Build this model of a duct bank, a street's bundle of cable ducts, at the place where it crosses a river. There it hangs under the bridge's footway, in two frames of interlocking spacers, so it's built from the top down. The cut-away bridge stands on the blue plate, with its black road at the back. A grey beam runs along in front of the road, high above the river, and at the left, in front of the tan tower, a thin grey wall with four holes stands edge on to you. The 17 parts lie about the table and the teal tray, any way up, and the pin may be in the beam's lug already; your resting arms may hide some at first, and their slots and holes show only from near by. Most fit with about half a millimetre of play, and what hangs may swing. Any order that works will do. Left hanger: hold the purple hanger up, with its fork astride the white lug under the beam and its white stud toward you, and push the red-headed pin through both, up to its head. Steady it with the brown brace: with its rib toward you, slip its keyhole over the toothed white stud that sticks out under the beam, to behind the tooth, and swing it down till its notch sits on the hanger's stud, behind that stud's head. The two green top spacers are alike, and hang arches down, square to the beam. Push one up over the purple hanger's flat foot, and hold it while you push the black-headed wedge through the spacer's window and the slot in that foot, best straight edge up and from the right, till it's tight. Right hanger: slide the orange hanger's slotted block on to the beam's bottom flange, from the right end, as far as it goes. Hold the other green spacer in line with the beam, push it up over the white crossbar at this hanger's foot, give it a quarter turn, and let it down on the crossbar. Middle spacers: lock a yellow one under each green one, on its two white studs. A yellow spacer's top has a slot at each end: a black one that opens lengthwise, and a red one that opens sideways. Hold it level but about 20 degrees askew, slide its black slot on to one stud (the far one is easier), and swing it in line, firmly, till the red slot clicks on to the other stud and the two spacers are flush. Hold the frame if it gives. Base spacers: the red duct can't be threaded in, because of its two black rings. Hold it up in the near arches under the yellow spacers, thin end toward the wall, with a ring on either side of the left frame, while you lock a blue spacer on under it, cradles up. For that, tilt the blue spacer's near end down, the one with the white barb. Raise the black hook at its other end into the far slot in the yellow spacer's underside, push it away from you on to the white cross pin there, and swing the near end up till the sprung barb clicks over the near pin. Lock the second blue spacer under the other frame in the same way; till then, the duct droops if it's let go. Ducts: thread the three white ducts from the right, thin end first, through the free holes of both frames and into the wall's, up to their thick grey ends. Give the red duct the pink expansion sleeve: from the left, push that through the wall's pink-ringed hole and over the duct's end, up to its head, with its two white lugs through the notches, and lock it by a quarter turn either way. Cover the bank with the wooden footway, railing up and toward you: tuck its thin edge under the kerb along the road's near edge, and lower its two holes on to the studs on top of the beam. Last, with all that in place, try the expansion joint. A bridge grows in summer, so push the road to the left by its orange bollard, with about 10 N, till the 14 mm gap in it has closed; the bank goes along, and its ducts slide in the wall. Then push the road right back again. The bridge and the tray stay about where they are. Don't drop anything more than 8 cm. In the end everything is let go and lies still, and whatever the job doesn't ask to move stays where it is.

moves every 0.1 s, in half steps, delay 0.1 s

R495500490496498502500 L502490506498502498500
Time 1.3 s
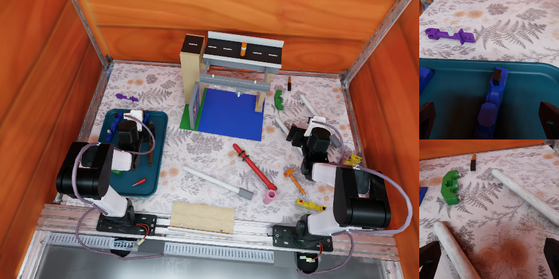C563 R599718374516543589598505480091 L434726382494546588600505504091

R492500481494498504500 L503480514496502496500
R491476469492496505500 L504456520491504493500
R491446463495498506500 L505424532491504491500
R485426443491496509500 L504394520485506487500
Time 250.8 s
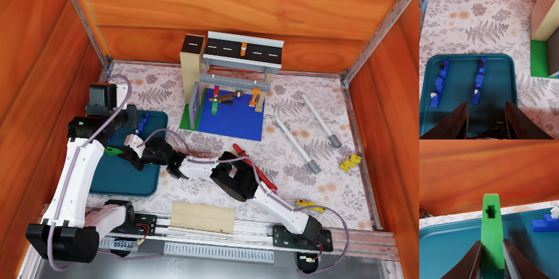C563 R421721348401509513514509599018 L439678363505572569600500493034

R599460506510448527490
R607450489514452521490
R617458480513460511490
R621440480515464511490
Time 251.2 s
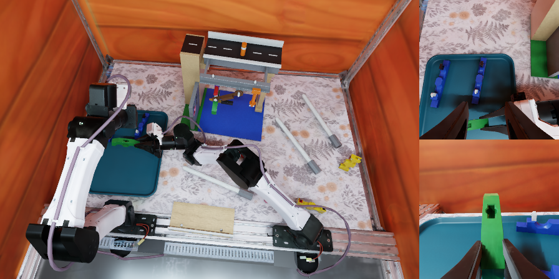C563 R436721355400498493493507599018 L439678363505572569600500493034

R623412480517468513490
R623398482521470516490
R624410476521472512490
R624430470519472509490
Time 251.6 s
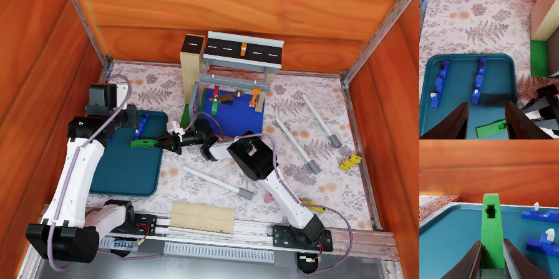C563 R454718355402496480480502598018 L439678363505572569600499493034

R625448460516474505490
R625454456516474503490
R624456450516476503490
R622456450516476503490
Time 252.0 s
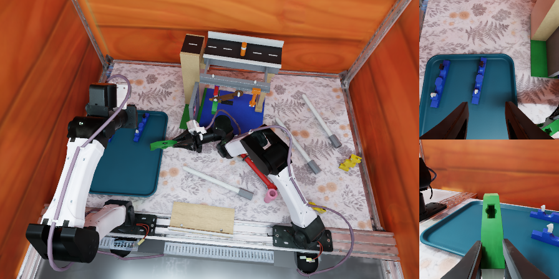C563 R470715353404495471471496596018 L439678363505572569600499493034

R619458460514484501490
R616464473510490497490
R611470503500508494490
R607474529493522493490
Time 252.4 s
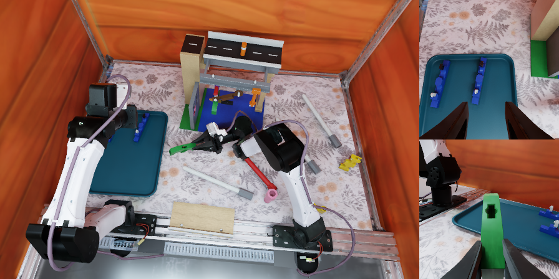C563 R490712349407497464465489593018 L439678363505572569600499493034

R608480541491530491490
R610488541487532491490
R611496531485534491490
R612502523483534491490
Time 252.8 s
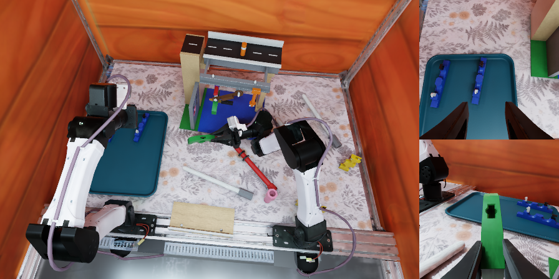C563 R508709357402499479480489597018 L439678363505572569600499493034

R613506513483534491490
R613502509483536491490
R607504505483534491490
R600508502483534491490
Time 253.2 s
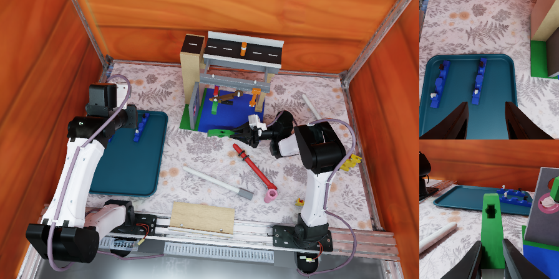C563 R526710362400501498498493600018 L439678363505572569600499493034

R576506520485528491490
R555504536487522491490
R539510555485518487490
R536512571483514485490
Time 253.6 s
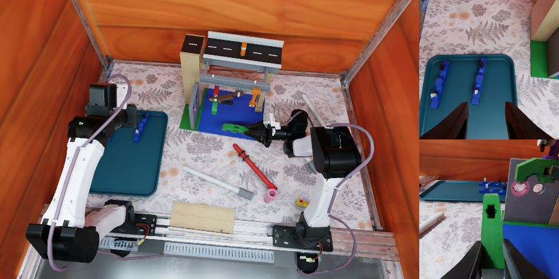C563 R538711367401505511511493599018 L439677363505572569600499493034

R544504571480514482490
R551502562474512478490
R553500534468510477490
R551496510466506477490
